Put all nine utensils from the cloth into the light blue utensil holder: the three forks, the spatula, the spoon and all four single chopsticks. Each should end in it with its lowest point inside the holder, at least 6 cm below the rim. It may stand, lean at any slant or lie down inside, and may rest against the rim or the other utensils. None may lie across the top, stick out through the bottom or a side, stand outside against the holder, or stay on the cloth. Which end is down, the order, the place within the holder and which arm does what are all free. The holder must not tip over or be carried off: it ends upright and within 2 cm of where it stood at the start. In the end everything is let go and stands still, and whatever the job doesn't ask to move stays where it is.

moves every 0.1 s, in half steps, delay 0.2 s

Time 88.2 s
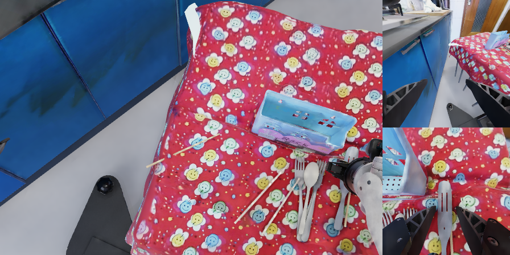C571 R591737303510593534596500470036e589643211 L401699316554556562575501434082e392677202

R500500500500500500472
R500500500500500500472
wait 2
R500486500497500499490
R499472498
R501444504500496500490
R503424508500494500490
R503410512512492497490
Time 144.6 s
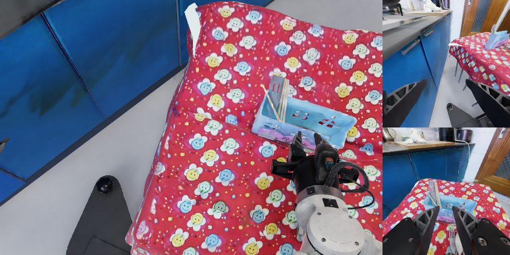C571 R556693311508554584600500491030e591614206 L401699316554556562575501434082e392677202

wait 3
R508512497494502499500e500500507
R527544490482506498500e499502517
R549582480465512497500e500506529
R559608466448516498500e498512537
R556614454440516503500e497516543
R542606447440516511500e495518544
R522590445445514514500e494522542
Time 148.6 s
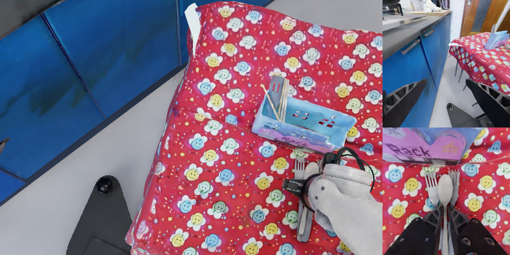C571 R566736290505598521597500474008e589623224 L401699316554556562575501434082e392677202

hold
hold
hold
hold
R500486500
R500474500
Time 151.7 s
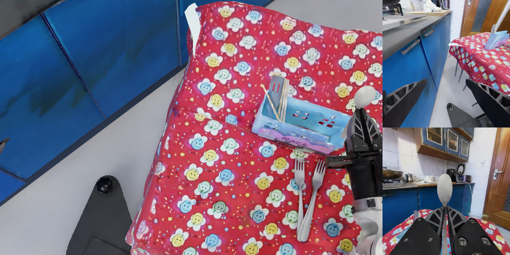C571 R577680321493500600600501507005e592625200 L401699316554556562575501434082e392677202

R502498506
hold
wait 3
R503518501498500501496e500504507
R510566505490500507496e497514533
R516620506481502515496e494528561
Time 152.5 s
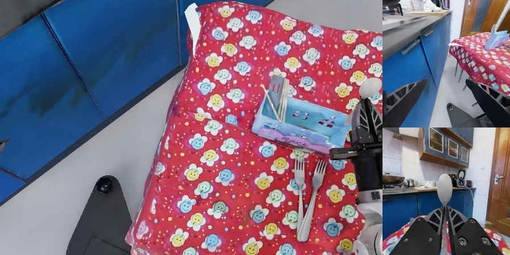C571 R578678325491493599600501509005e592627207 L401699316554556562575501434082e392677202

R517650503478504517496e487544575
R508654497480504513496e480556575
R501630494485504510496e477558560
R496586493490502507496e482542535
R499536496e493518514
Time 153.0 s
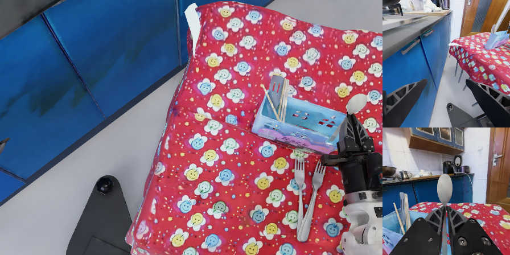C571 R581708326494506600599514505005e589635220 L401699316554556562575501434082e392677202

R500508500
hold
hold
hold
hold
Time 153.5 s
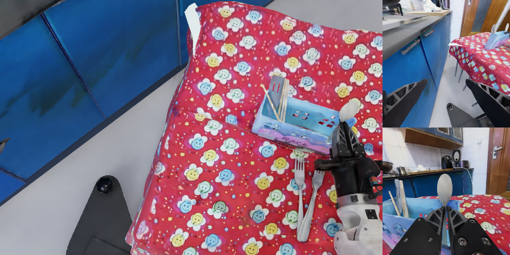C571 R581715326495509599599516504005e587639225 L401699316554556562575501434082e392677202

hold
R501498497500500500518
R501498494500500500518
R501488483498500501512
R500478471496500501500e517486446
R504466452483500499500e525458407
R507454438473502499500
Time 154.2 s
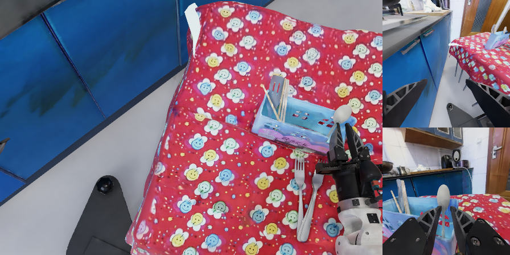C571 R581715323495511599599516504021e588637220 L401699316554556562575501434082e392677202

R504440433470500498500
R501436432468500499500
R505440442470502498500
R502442456472500497500
R501458483486500497500
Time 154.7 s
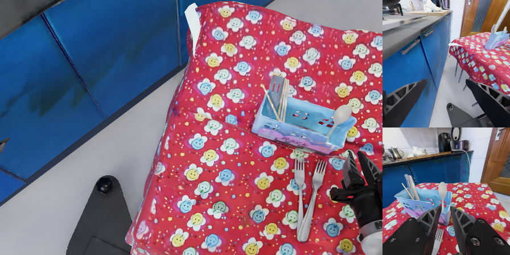C571 R583707304495540591599514499021e591627190 L401699316554556562575501434082e392677202

R498472504
R498492504
R499494503
R499494503
R499494503
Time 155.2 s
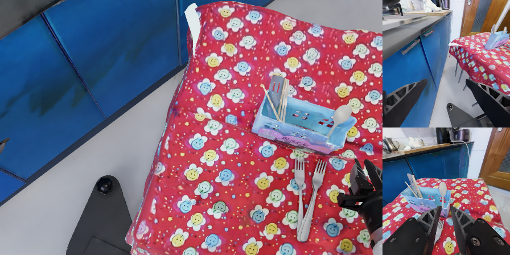C571 R583701300496549587599513497021e587629177 L401699316554556562575501434082e392677202

hold
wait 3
R499504503498500501500e502498506
R500518507491504504500e510494522
R502536513483510507500e517488544
R498554516474512508500e521484565
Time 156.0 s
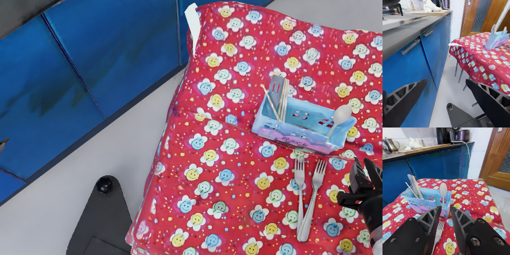C571 R583701301496550587599513497021e587628179 L401699316554556562575501434082e392677202

R490570511464512507500e522482581
R486574507457512504500e519478595
R482568502457512500500e511476600
R477566494456510498500e505478602
R474564481455508496500e497480598
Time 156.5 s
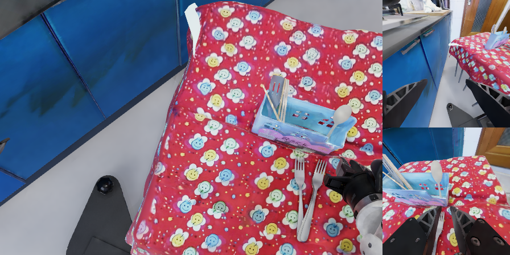C571 R581716304502573568597515480021e591624197 L401699316554556562575501434082e392677202

R475552476458506494500e491482589
R475542473465502494500e487486575
R483530478472502494500e488490558
R491516487483502497500e491494534
R498506497e497498514
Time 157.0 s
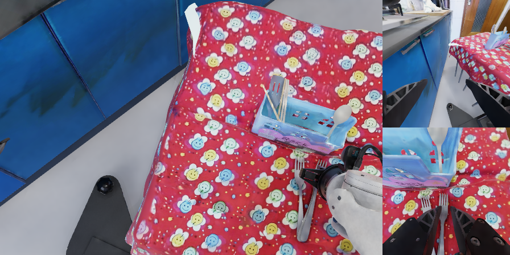C571 R574729299509592537596503471021e591619218 L401699316554556562575501434082e392677202

R502504496
R503504498
R503504498
R501504497
R501502497
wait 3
R499506498500500500515
R497508499500502500515
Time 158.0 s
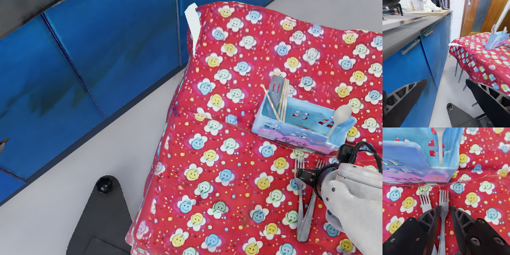C571 R573730298510594533596500470021e590619222 L401699316554556562575501434082e392677202

R496510498500504500508
R496508498
R497508499
R497510502
R498510501
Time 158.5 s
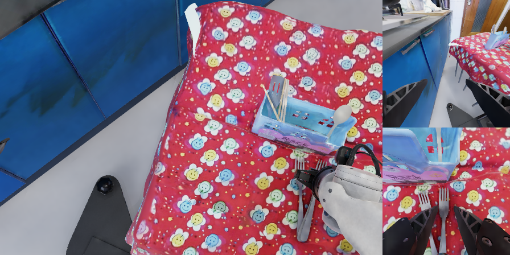C571 R573732297511594532595500469036e589619223 L401699316554556562575501434082e392677202

R498506501
R499506503
R499508503
R498510501
R498508501
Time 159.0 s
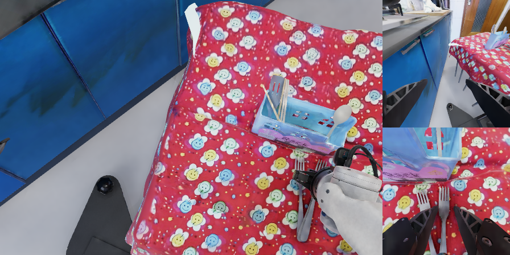C571 R573735297511594532595500468036e589620224 L401699316554556562575501434082e392677202

R499506503
R499506503
R499506503
R498506501
R498504501
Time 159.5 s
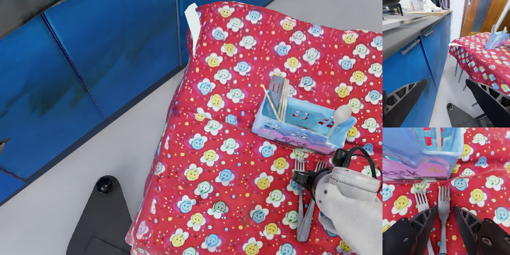C571 R573737297511594532595500468036e589621225 L401699316554556562575501434082e392677202

R500500500
hold
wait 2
R500500500500500500464
R500500500500500500464
R500500500500500500478
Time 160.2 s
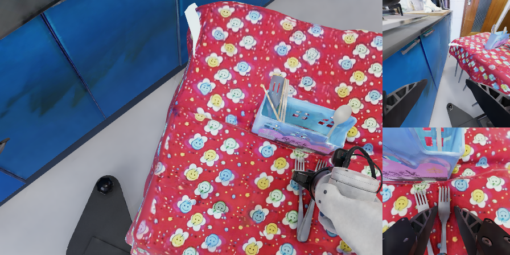C571 R573737297510594533595500469029e589621226 L401699316554556562575501434082e392677202

R500500500500500500478
R500500500500500500478
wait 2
R500486500
R497472499
R491452501508500497490
R486440500516500495490
R480436499526500492490
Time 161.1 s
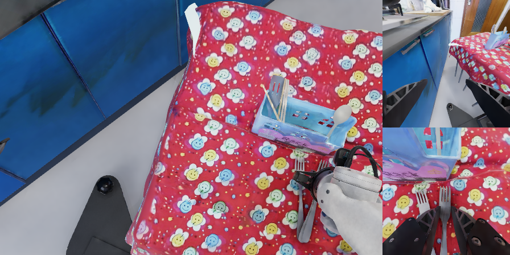C571 R573733297511594533595500468023e589620223 L401699316554556562575501434082e392677202

R477436501534500490490
R474440500537498490490
R473440503537498490490
R477440508534498490490
R477438513534498490490
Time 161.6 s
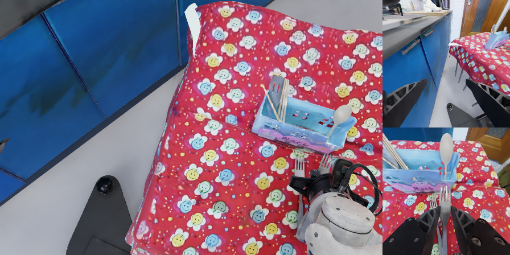C571 R569718297520580557595499468023e592620209 L401699316554556562575501434082e392677202

R482438516537500490490
R483442518537500490490
R484446520534498490490
R486446526534498490490
R489444531534498490490
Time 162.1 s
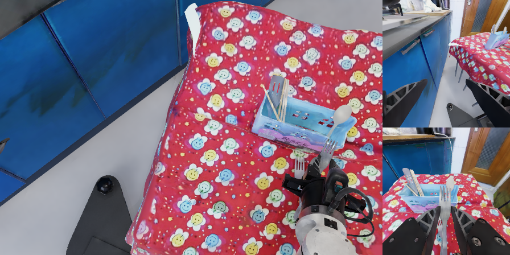C571 R566701302527554580595500468023e592622203 L401699316554556562575501434082e392677202

R489446534534498490490
R494444542536500489490
R496444545536500489490
R498442552536498489490
R500442555536498489490
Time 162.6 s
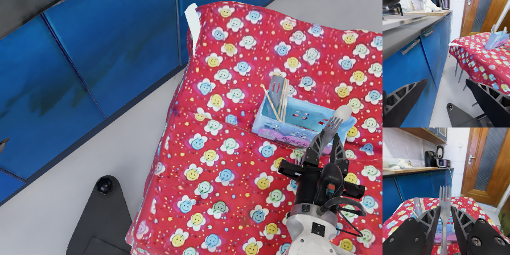C571 R564685311530521593595500469023e592623212 L401699316554556562575501434082e392677202

R503442560536500489490
R503442563536500489490
R503450555529500490490
R505462547523500492490e493534519
R503480527514500496490e498530501
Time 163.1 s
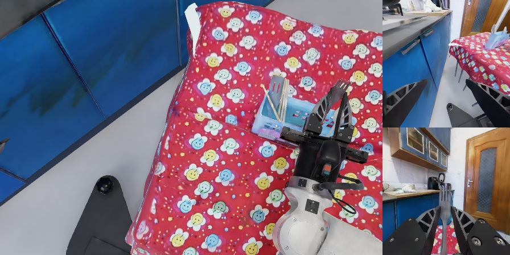C571 R565670326530488595595500470023e589625225 L401699316554556562575501434082e392677202

R504496507
hold
hold
hold
R499526506496500501490e494504513
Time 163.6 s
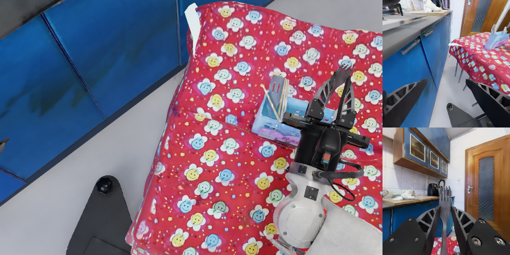C571 R565667330530479593595500470023e588630228 L401699316554556562575501434082e392677202

R497594514484498501490e482514545
R496664519472498501490e462530577
R492684517470498498490e447540590
R490654514477496494490e444540582
R494594509486496493490e457528552
R499538503495498496490e483512521
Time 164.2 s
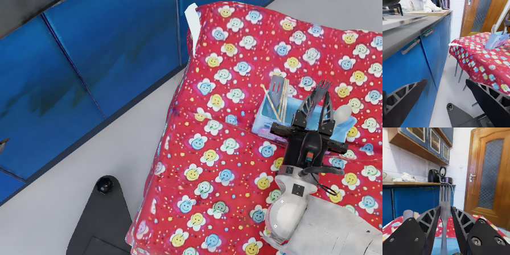C571 R564697334529496596596496471023e581635241 L401699316554556562575501434082e392677202

R500508500
hold
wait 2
R499500498500500500514
R498498497500500500514
R495490484497500499512
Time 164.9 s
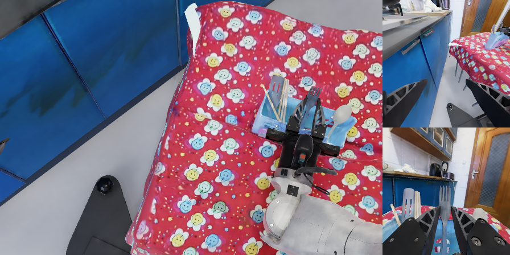C571 R564705335528499596596493472023e577638246 L401699316554556562575501434082e392677202

R491482472496500501500e533502452
R484468453483500507500e552478426
R479460435471502514500
R471444433469500515500
R471442430467498512500
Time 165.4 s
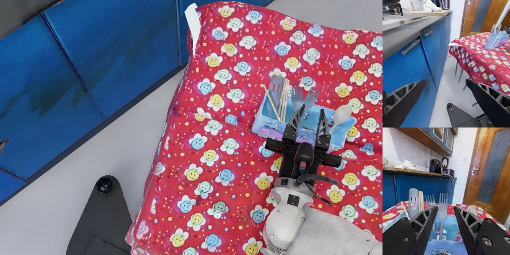C571 R562702327528509595596492472036e583634236 L401699316554556562575501434082e392677202

R474450438469498511500
R476454449470500512500
R485470474484500508500
R492480498
hold
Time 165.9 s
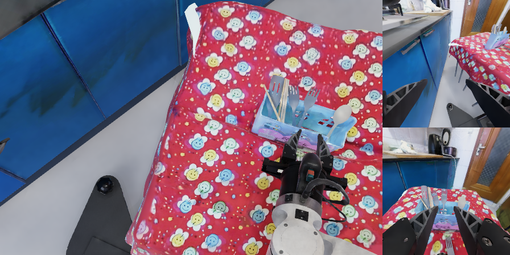C571 R556692311526539588596493474036e591620218 L401699316554556562575501434082e392677202

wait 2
R501510502494498499500e500498500
R511544502481494496500e497496507
R525582502464490492500e495492518
R537612495448488493500e493490526
R540622481439490502500e492488532
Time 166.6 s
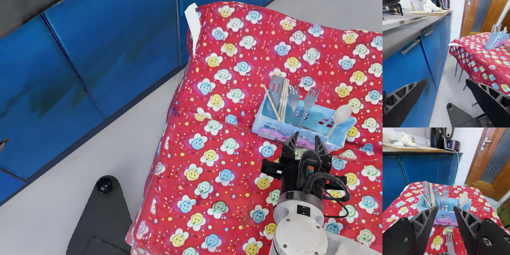C571 R557698311523549584597490479036e590618218 L401699316554556562575501434082e392677202

R539614468437494510500e489488534
R530594461442498517500e489488534
R518566462450502523500e490490528
R507538471464504521500e491490523
R505516485480504513500e494494513
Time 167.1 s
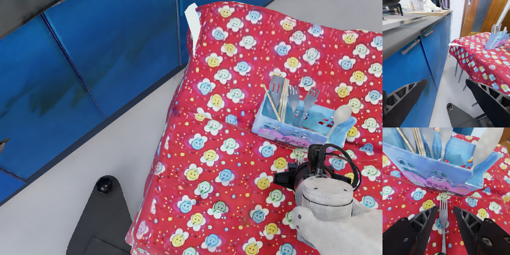C571 R563727302510588547599493493036e588616226 L401699316554556562575501434082e392677202

R503504498493502504500e497498507
hold
hold
hold
hold
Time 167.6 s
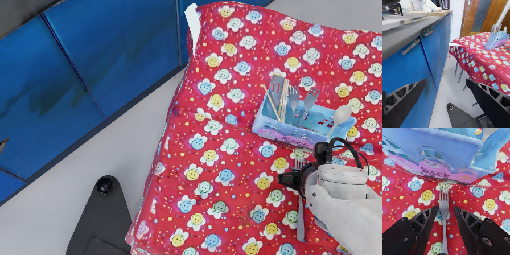C571 R563731299503594534600500491036e587615228 L401699316554556562575501434082e392677202

R501504502
R499508503500496500500
R497512502
R497512499498496501500
R497510499
R502510499
R499512498
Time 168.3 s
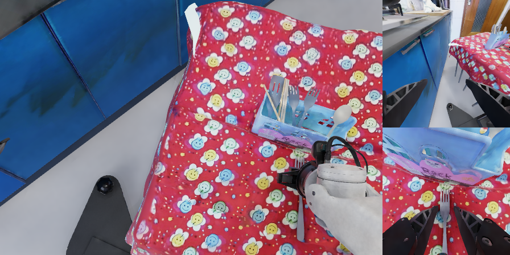C571 R563732300502594534600501494036e587615230 L401699316554556562575501434082e392677202

R499512498
R499510498
R500510500
R500512500
R500510500
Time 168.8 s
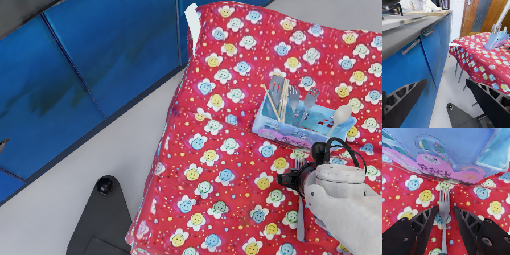C571 R563734300502594534600501494036e586616231 L401699316554556562575501434082e392677202

R497508499
R498508501
R498508501
R500508500
R497506499
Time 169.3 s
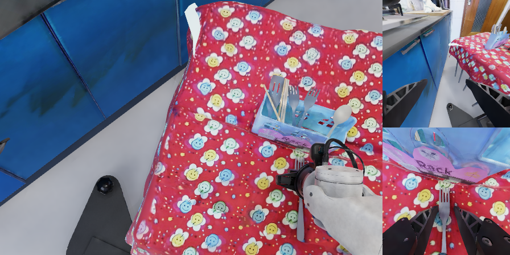C571 R563736300502594534600500494036e586617232 L401699316554556562575501434082e392677202

R499506498
R499506498
R500500500
R500500500
hold
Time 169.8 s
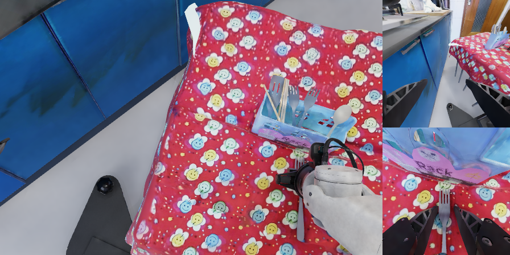C571 R563737300502594535600501494036e586618232 L401699316554556562575501434082e392677202

hold
hold
R500500500500500500464
R500500500500500500464
R500500500500500500478
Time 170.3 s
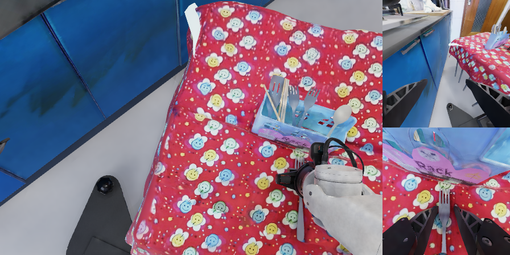C571 R563737300502594534600501494029e586617232 L401699316554556562575501434082e392677202

R500500500500500500478
R500500500500500500478
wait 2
R500486500
R500472500
R499452503509500499490
R499442503518502498490
R498438501528504499490
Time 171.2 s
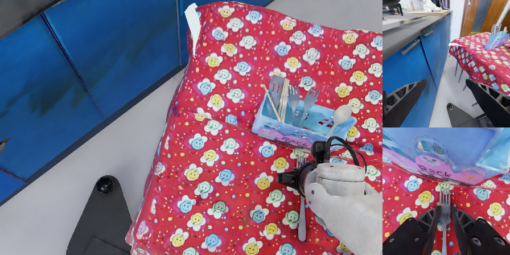C571 R563733300502594535600500494023e587616229 L401699316554556562575501434082e392677202

R496438501535506499490
R493440497537506498490
R492440498537506498490
R494440502537506498490
R495440503538506496490
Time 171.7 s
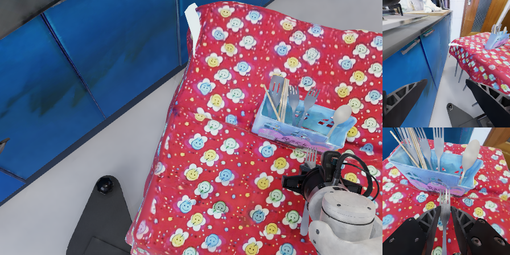C571 R564717301507580560599499489023e591615213 L401699316554556562575501434082e392677202

R499440510538506496490
R500442519536506496490
R505440530537508495490
R506444534537506495490
R505446537534506494490
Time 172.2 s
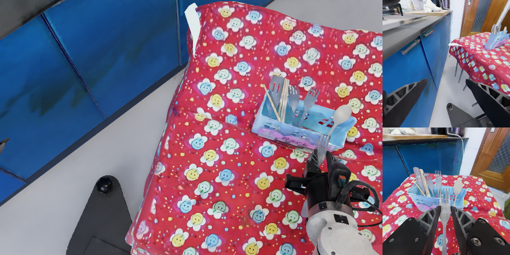C571 R565701306515553583599500483023e592620201 L401699316554556562575501434082e392677202

R510446537533506493490
R509444539535506491490
R511444538537506490490
R508444538537506490490
R511446538535506491490
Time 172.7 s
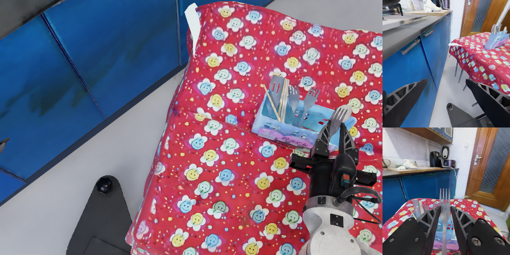C571 R568685316523521595597500477023e592620209 L401699316554556562575501434082e392677202

R509446539535506491490
R511446538534506490490
R507456533528504491490
R508464526524504494490e495534515
R504482514512502497490e500530500
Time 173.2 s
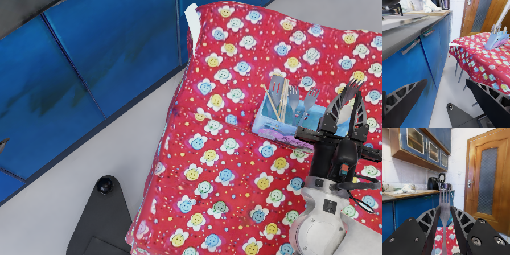C571 R570669326528487595596500471023e590623221 L401699316554556562575501434082e392677202

R506500501
hold
hold
hold
hold
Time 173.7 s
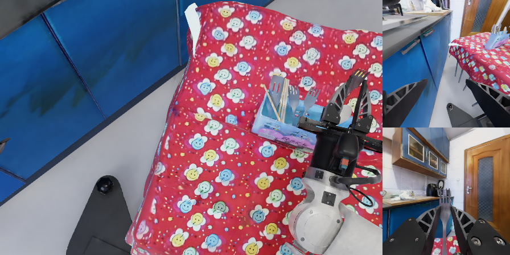C571 R571666328529479593595500470023e589627223 L401699316554556562575501434082e392677202

R499522506497500499490e498510511
R500580519489500498490e488534529
R499644527478498495490e479562545
R494680520472498497490e472580545
R492672510476500499490e468582535
R493618500484500501490e475560521
R498552497493500500490e490524507
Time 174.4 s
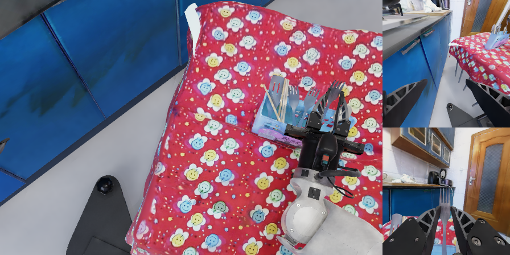C571 R570695333528493596596494472023e586638230 L401699316554556562575501434082e392677202

R502510499
hold
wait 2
R500498500500500500514
R501496497500500500514
R495488484498500501512
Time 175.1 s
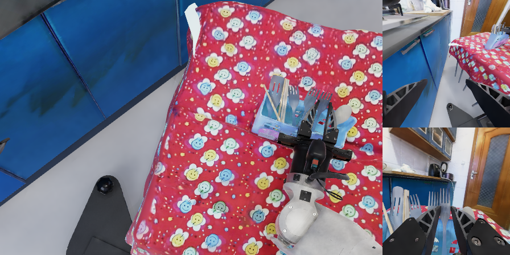C571 R569705333528498596596492472023e583644232 L401699316554556562575501434082e392677202

R491480472497500502500
R483468452483500507500e532466439
R478458438471500510500e540446414
R472444432468500514500
R468442430468498514500
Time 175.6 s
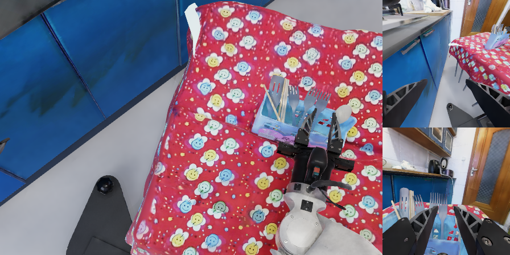C571 R568702325528508596596491472036e587640224 L401699316554556562575501434082e392677202

R471450438468498514500
R476454449470500512500
R484468475486498507500
R492480498
R498496501
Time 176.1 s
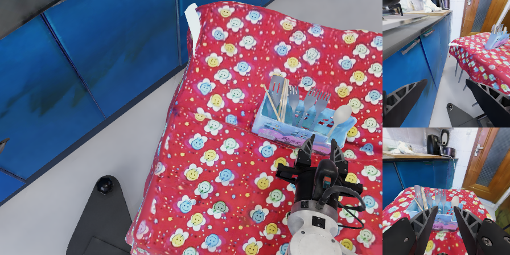C571 R563692309526539588596493474036e592628203 L401699316554556562575501434082e392677202

hold
hold
hold
hold
hold
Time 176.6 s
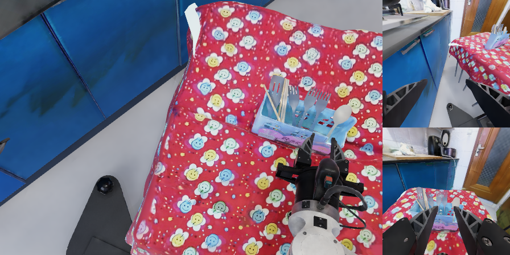C571 R562690309525539589597494475036e592627201 L401699316554556562575501434082e392677202

hold
hold
hold
hold
hold
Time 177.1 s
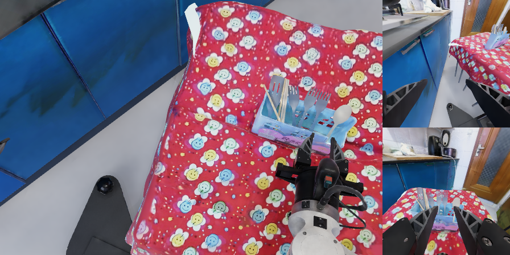C571 R562690309525539589597494475036e592627201 L401699316554556562575501434082e392677202

hold
hold
hold
hold
hold
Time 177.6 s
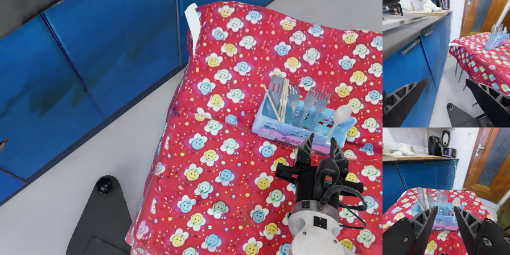C571 R562690309525539589597494475036e592627201 L401699316554556562575501434082e392677202

done
